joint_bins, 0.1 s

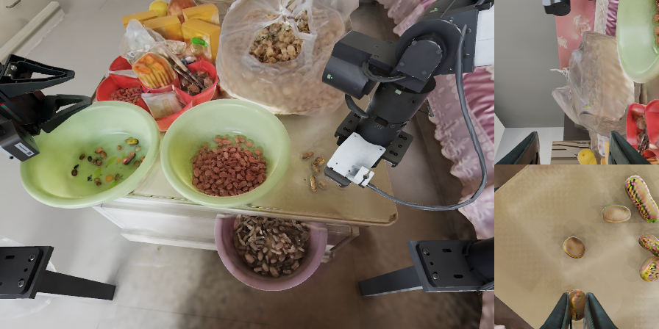R joints 48 91 58 -58 0 -92, 170 -230 54, -2 -3 -100, 64 77 -3, 12. L joints -6 74 12 60 70 90, 227 236 184, 23 -97 0, -1 0 -100, 47. Camera -68 -20 437, 53 -2 -85, -2 -100 1

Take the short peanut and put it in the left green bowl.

128 128 128 129 128 128 25 128 128 128 128 128 128 122
